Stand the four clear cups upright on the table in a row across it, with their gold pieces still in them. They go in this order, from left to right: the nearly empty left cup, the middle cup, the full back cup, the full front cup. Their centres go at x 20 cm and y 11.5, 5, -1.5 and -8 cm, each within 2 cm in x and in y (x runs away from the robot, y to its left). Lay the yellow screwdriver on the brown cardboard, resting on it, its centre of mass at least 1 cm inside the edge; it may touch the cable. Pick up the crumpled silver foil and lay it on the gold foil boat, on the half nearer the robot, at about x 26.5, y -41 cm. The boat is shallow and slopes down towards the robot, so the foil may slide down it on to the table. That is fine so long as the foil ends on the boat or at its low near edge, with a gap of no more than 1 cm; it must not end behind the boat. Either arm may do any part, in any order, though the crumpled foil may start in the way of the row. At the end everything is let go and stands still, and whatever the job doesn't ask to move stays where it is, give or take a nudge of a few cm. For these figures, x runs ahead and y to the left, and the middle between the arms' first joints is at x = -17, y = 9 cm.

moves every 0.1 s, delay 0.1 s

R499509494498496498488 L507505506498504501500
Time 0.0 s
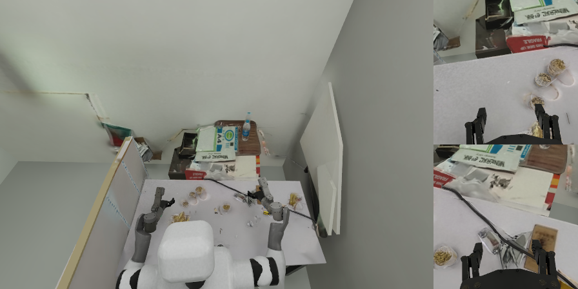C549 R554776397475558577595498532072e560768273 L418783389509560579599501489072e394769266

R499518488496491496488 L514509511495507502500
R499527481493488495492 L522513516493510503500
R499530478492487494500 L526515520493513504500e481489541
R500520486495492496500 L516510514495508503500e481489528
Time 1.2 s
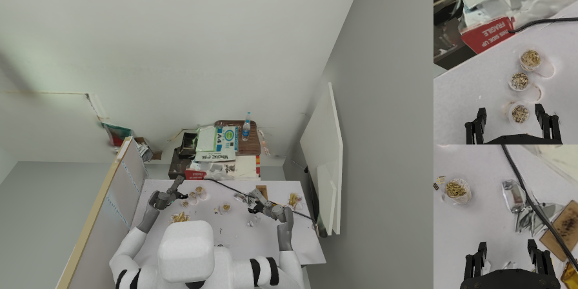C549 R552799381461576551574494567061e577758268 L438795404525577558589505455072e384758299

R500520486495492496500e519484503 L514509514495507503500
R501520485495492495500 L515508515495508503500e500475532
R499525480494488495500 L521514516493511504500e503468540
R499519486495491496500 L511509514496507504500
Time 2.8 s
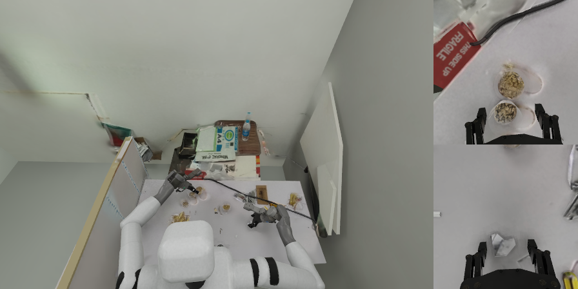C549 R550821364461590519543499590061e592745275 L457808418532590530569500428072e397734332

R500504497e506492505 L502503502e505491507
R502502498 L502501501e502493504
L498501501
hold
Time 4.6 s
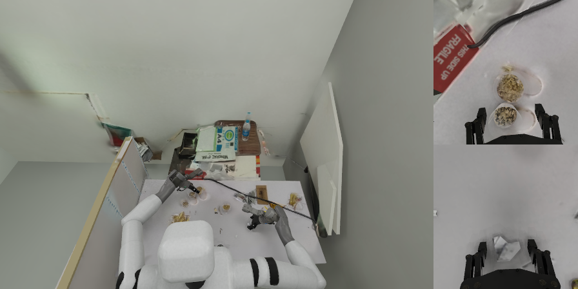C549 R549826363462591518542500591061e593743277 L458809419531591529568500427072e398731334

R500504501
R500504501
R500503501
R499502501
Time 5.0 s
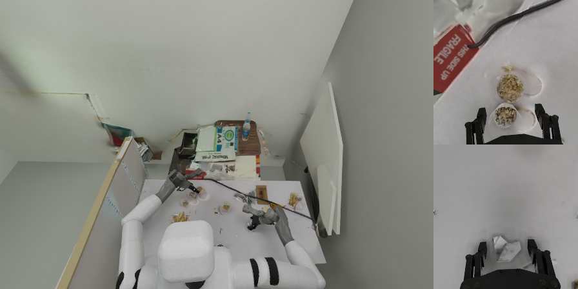C549 R549828363462591518542500591061e592744277 L458809419531591529568500427072e398731334

R499503501
R499503501
R500503501
R500500500
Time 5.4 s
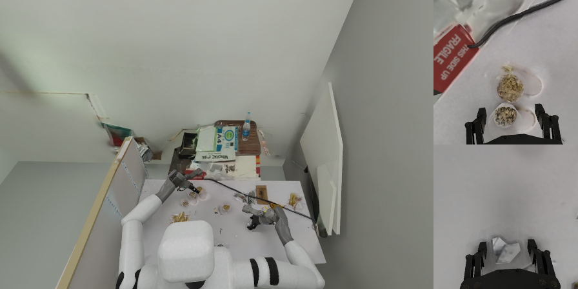C549 R549828364462591518541499591061e592744277 L458809419531591529568500427072e398731334

hold
hold
hold
R500500500500500500460
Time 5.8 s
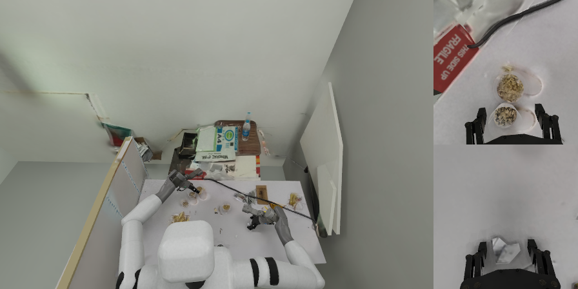C549 R549828364462591518541499591061e592744278 L458809419531591529568500427072e398731334

R500500500500500500460
R501492501500500500473
R500484500500500500483
R500474502501500500483
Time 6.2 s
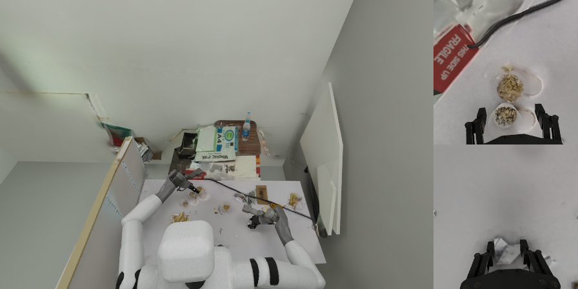C549 R549827364462591518542500591038e593743277 L458809419531591529568500427072e398731334

R500470501501500500484
R500480502
R500493501
hold
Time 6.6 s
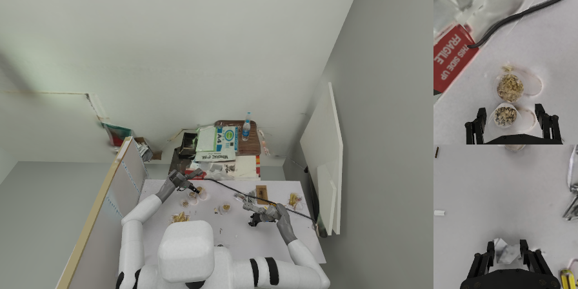C549 R549818364462591519542499591037e595740277 L458809419531591529568500427072e399731334

hold
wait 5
L507510505
L513520509
L515524509
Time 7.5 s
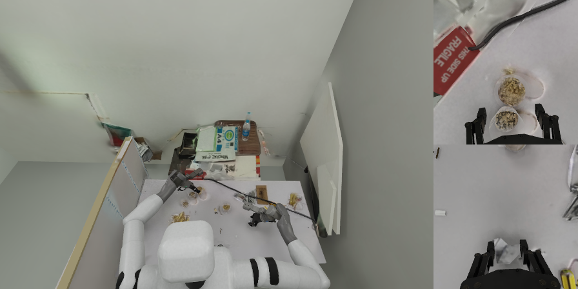C549 R549818364462591519542499591037e595740277 L460811421531590529568500427072e402732335

L512524509
L508518507
L505513505
L502508503
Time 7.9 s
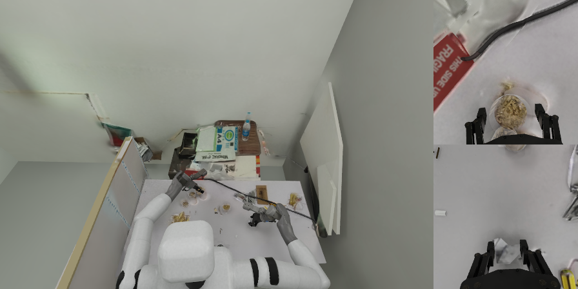C549 R549818364462591519542499591037e595740277 L465819424532590529568500426072e413733337

L501503501
L500501500500500500473
L500500500500500500473
L500500500500500500483
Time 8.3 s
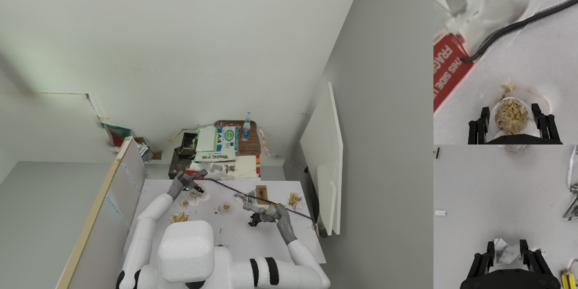C549 R549818364462591519542499591037e595740277 L465820425531590529568500427063e415733337

L500501500500500500491
L500501500500500500491
L500500499499500500491
L500492499
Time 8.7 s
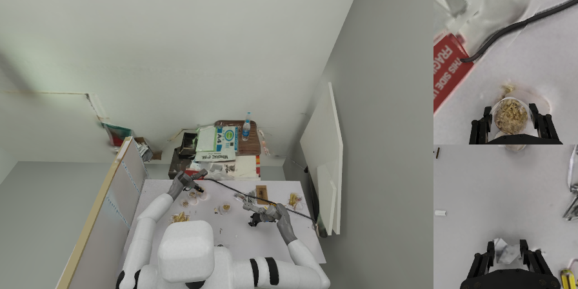C549 R549818364462591519542499591037e595740277 L465820425531590529568500427056e415733337

L500484500
L500473502
L500467503
L501477503
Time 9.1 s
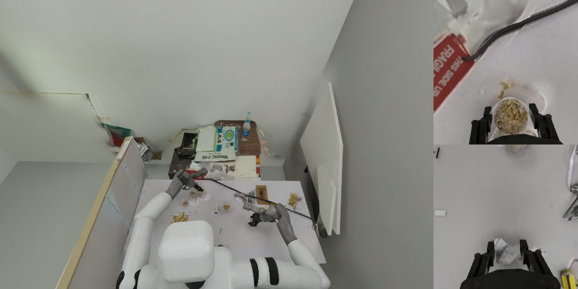C549 R549818364462591519542499591037e595740277 L465814424530591528568500426056e412731338

L501490503
L500497501
L500497501
L500497501
L500497502
L500498501
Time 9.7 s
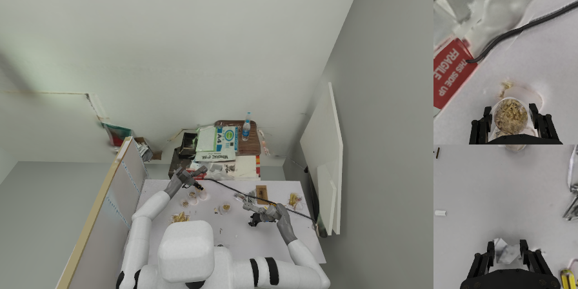C549 R549818364462591519542499591037e595740277 L465810424531591528568500426056e410729338

hold
hold
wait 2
R507500504501505501490 L505500493500501500490
R514500508502510502490 L511501486501503500490
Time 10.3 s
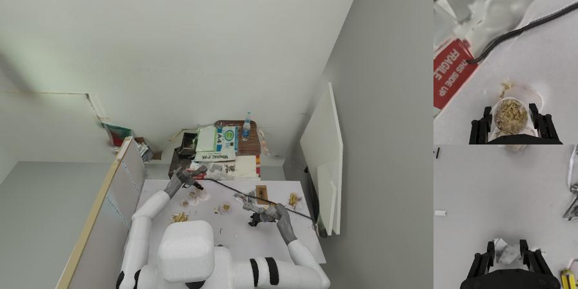C549 R550818364462590519543499590037e595740276 L465809424531591528568500427056e410730338

R521501510502515502490 L519503476500506499490
R523502511502517502490 L522503470499506500490
R515502506501510501490 L514502481500504500490
R515502506502510501490 L516502480500505499490
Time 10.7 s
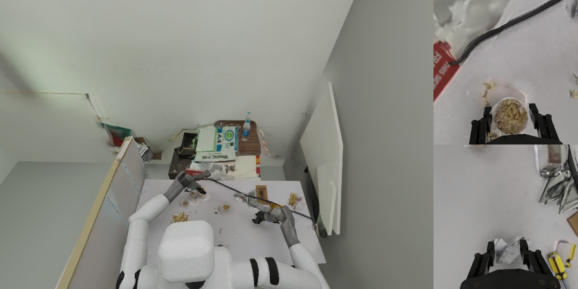C549 R557817369464589530559497581037e594742272 L472810416533591527563500422056e406732336

R520501511503515502490 L517502475500505500490
R515502506501511501490 L516503480499504499490
R515501506501511501490 L516502480500505499490
R520500511503515502490 L518502475500506500490e495501498
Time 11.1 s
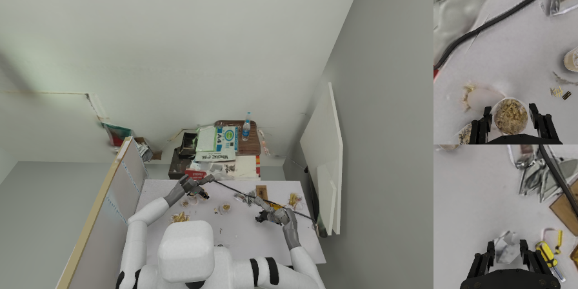C549 R563817372467587537570496572037e592744269 L477810408534591525559500419056e404735334

R515501507502511501490 L515502479499504500490e497498500
R515502506502511501490 L513504480500505501490
R520501511503515502490 L516504475501506501490
R514502506501511502490 L514505478499505501490
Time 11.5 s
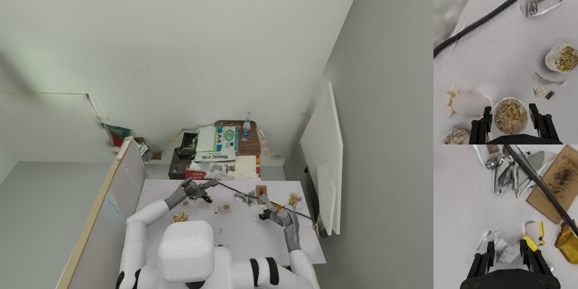C549 R571817376474585547583494556037e588748266 L483810400536590523553500415056e402735333

R514501507502511502490 L514506477499505500490
R520500512503515502490 L518505473500506500490
R515501507502510502490 L515505477499505500490e500498501
R514500508502510502490 L514505477499504501490e501495503
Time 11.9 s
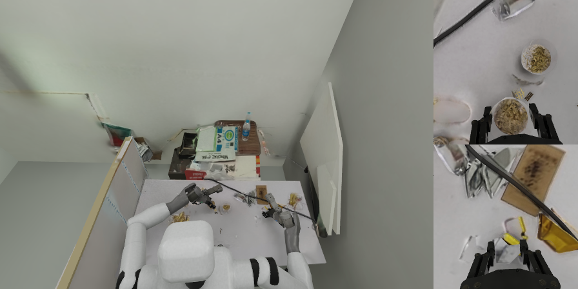C549 R578817379481582553591495541037e583752265 L490811390538590520547499412056e402737332

R521500511503515502490 L517503476501506502490
R514500508502511501490 L514503478500505501490
R514500508502511502490 L515504477500505500490
R520500512503515502490 L519505472499506500490
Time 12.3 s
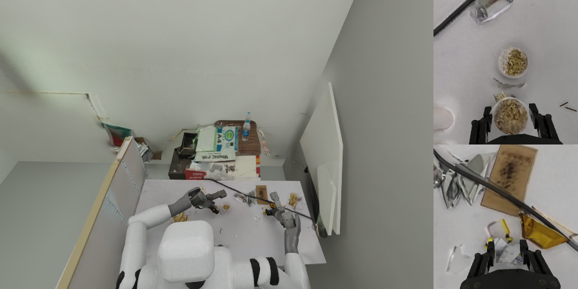C549 R584817383489580559597495525037e579756265 L495811383539590519543500410056e403737333

R514501508502511502490 L515504478499505500490e504496504
R513500508502511502490 L514505479499505500490e504494505
R520500510502514502490 L512505482501505501490
R513500508502510502490 L512504482500504500490
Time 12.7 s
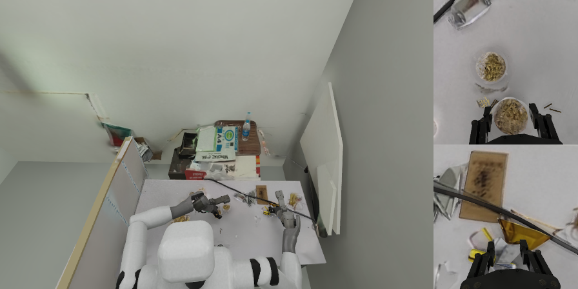C549 R592817386498578563600497507037e573761267 L500812375540590516537500407056e404736333

R510504507502510502490 L509510486500504500490
R510508506502512502490 L506515489500504501490e505493505
R506507504502510502490 L505514490499504501490e505491506
R503507502502508501490 L501511497500503501490
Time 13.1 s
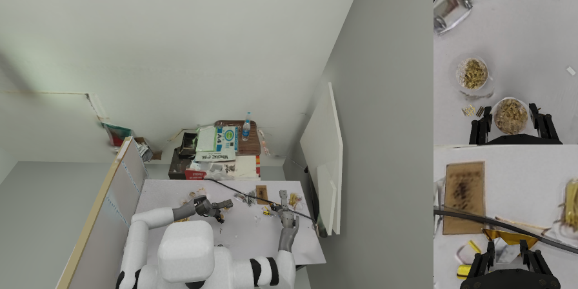C549 R596818389506576565600499492037e567765270 L503815370541590513533499406056e406736334

R502509501501507501490 L500511498
R501510500501506501490 L500511497
R501508500501504501490 L501509496
R499508500 L501506496e503495503
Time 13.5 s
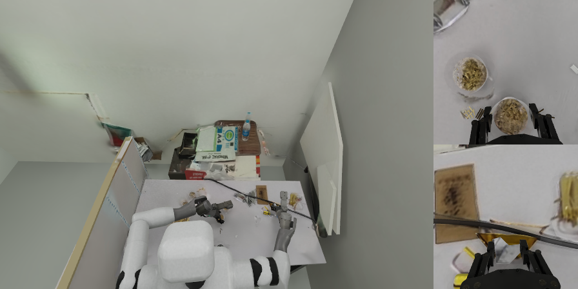C549 R597821390512574566598500483037e561767271 L503818371541590513532500405056e406735334

R500507500 L501505496e502493504
R500507499 L500504499
R499506499 L500505498
R498505499 L501504498
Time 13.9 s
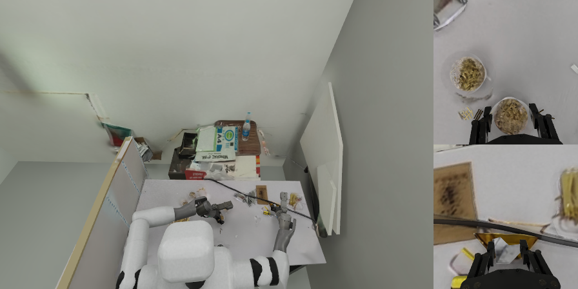C549 R598823390512574566598501482037e560768272 L503819370541590513532499405056e407734335

R498503500499501500518 L501503498500501501517
R499502500499501500518 L501503497500501501517
R498502500500500500514 L500503497500501500513
R498502499 L499504497
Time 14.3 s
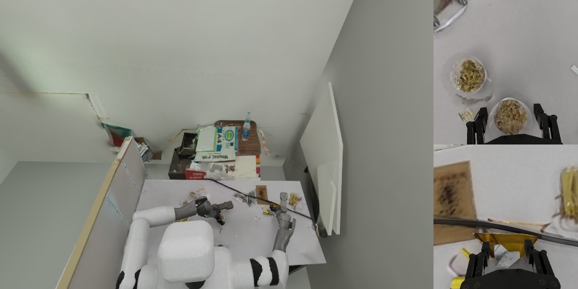C549 R598823390513574566598501481053e560768272 L504819370541590513531500405070e407734335

R499502499 L499503497
L499502498
Le501496502
hold
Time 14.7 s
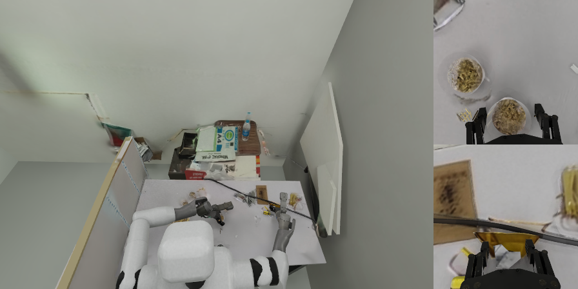C549 R597824390512574566598501481054e560768272 L504820369541590512531499405071e407734335

hold
hold
hold
hold
R499498498499494499500 L496491499
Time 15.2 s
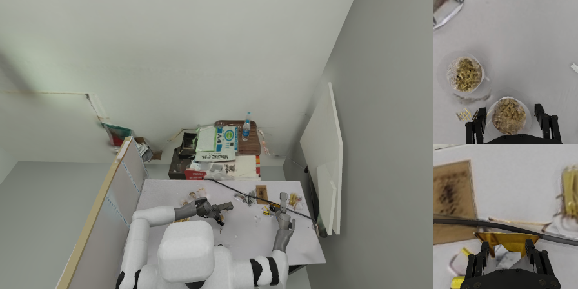C549 R597824390512574566598501481054e561767272 L504820370541590513531499405071e407733336

R499495497498489499500 L492482497500498500500
R501494495497486497500 L487473497500497500500
R500494495496484497500 L487466497500497500500
R500497496497489498500 L491474500
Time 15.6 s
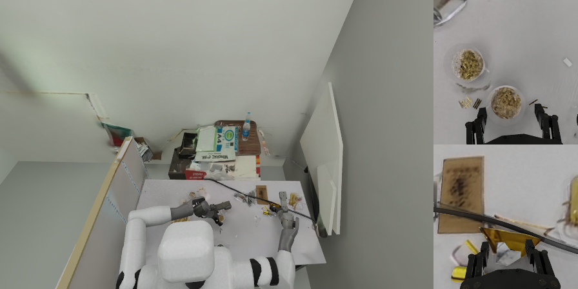C549 R596822389504576565600499494054e567764271 L500814368540591513533499405071e403731335

R501497496498489498500 L487477505501498499500e485483501
R496497494497484498500 L478477508501496499500e479477500
R501497496497489498500 L481484509502497500500
R500498496497490498500 L481494512500498500500
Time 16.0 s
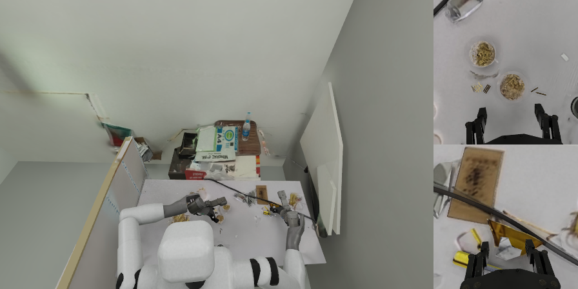C549 R595820387493579561599497516054e578757271 L493803370540590516537500407071e395725335

R496497495497485498500 L475499517499497500500
R499497496498489498500 L477500518501497501500
R499499495498489498485 L479502517500498501500e493485500
R495499494497485498485 L476504520500497500500e492484500
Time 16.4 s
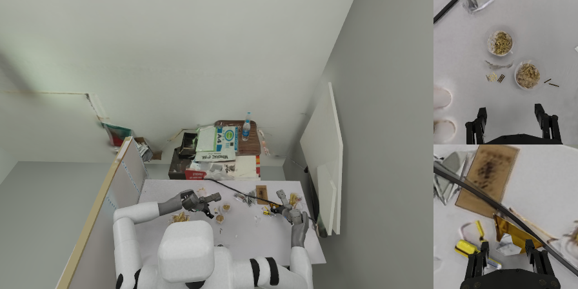C549 R594819386484581557594495533051e585752272 L486802375540590516539499408071e390721334

R500498496498490498491 L477504520501497501500
R498498497498489498500 L478504517500497501500
R494498495497485498500 L475504521
R498497498498489498500 L478503519500497501500
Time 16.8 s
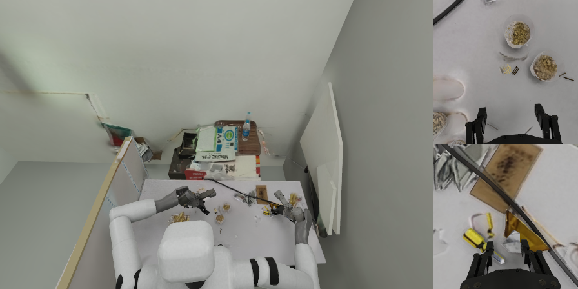C549 R592818384476583550586495550040e590747275 L477804383539590518542499409071e388717334

R497498497498489499500 L478504518500497501500
R494499495497485499500 L476504520500497500500
R497499497498489498500 L477504518500497500500
R496498498498490498500 L478503517500497500500
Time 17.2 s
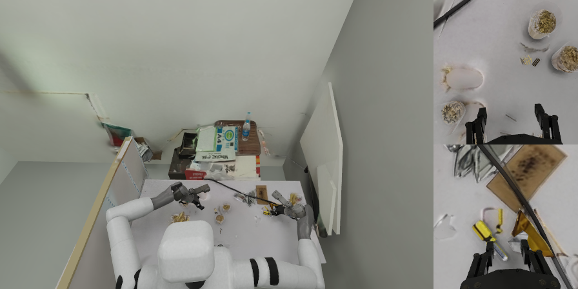C549 R590818382469585542576495565040e593743279 L469805391538590519546500411071e386715333

R493499495497486498500 L475504521500497500500
R497498498498489499500 L478503518500497501500
R497498498498489499500 L478504518500497501500
R495498496498486498500 L476504520500497500500
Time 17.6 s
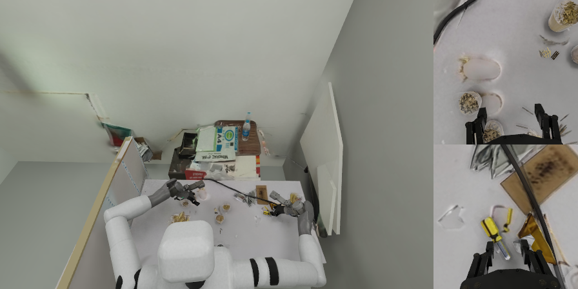C549 R588818381464587533563497577040e595740283 L461806398538590520549499413071e385714333

R496498498498489498500 L479503517
R496498499498491499500e505488512 L483503515500498501500
R496498498499490499500e506487512 L483503514
R499499497499491498500 L484502514500498500500
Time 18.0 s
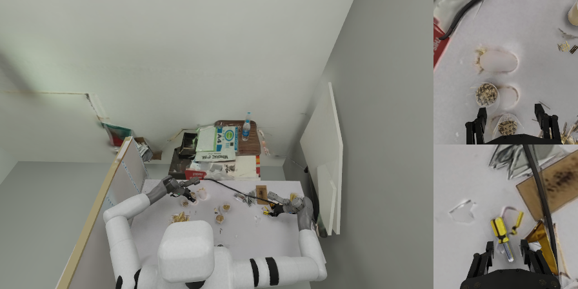C549 R586817379461589524550498587040e596737288 L453808404537591521551499414071e385714333

R497499498498493499500 L487502511e501504500
R498499499499495500500 L492502507
R497499500500496500500e503492506 L497500506
R498500498499496499500e504490506 L497499507501499499500
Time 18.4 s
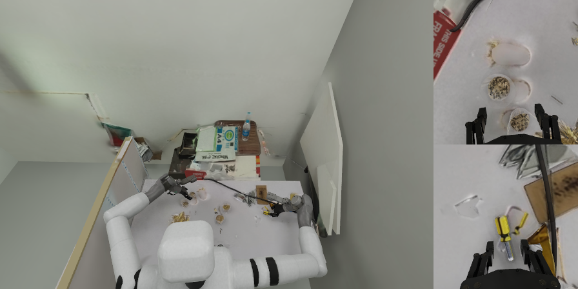C549 R585817378460590519541499591040e596735291 L448809408536591522553499415071e386715333

R500499498499495499500 L497499506
R498499500499496500500 L497500505
R499499500499497500500 L496500505
R497499499500497500500e503492505 L496500505500499500500
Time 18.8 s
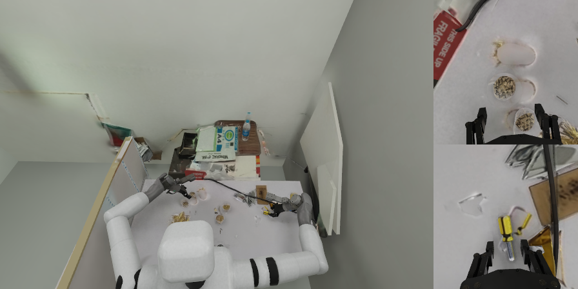C549 R585817378460590515536500593040e597733293 L446809410536590523553500415071e386715333

R498500499500497499500e504490504 L497501504
R501500498499497499500 L499501502
hold
hold
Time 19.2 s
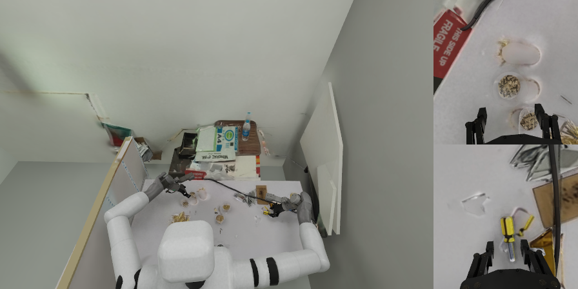C549 R584817377460591514533500594040e598731294 L445809412536590523554500416071e387715333

hold
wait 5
R494509503 L507509504
R489517506 L514519509
R488520505 L516523508
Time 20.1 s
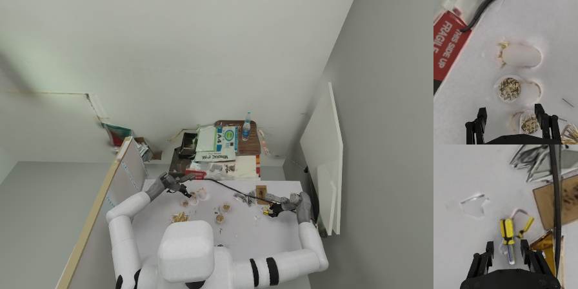C549 R583819378460591513532501595040e597733295 L447811413536590523554500416071e389716334

R492519504 L513522508
R496515503 L509516507
R497510502e499498505 L507511505
R499505502e502494503 L503506503
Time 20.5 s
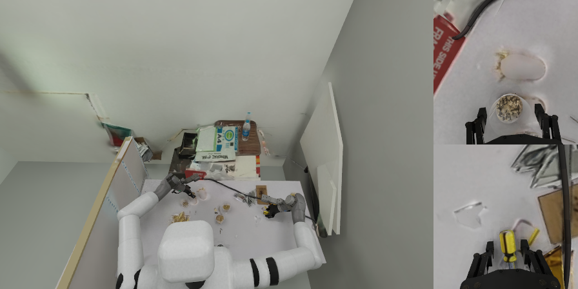C549 R579826380459590513532501595040e594736298 L452819416536590523554500416071e398721337

R503503500 L501503501
R502500501501500499469 L500501501500500500474
R502500501501500499469 L500501500500500500474
R502500499500500500481 L500500500500500500484
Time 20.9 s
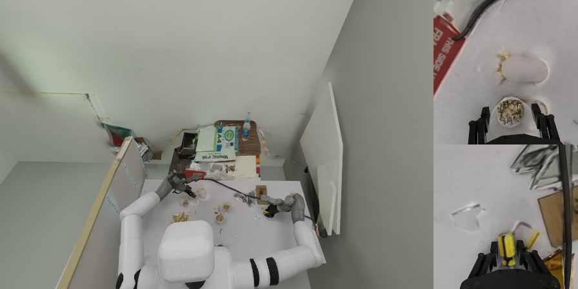C549 R579827380459590514532500595024e594735299 L453820417536590523554500416060e399722338

R502500499500501500491 L500500500500500500490
R501500500500501500491 L500500500500500500490
R501500500500500500491 L500500500500500500490
R501492500 L500492500
